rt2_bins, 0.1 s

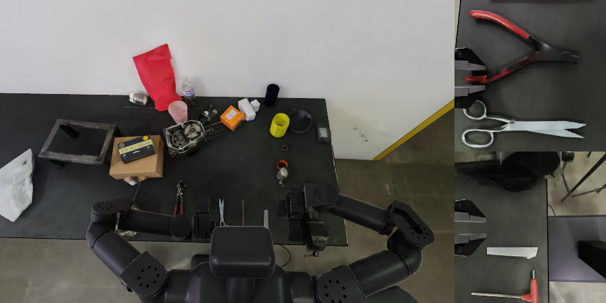R 265 -200 125, -2 2 -100, 1 100 2, 16. L 197 125 18, 0 0 -100, 10 -100 0, 22. Camera 61 30 1219, 41 1 -91, 2 -100 0

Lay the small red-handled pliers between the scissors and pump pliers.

0 128 128 128 128 128 128 214 128 128 136 128 128 128 198
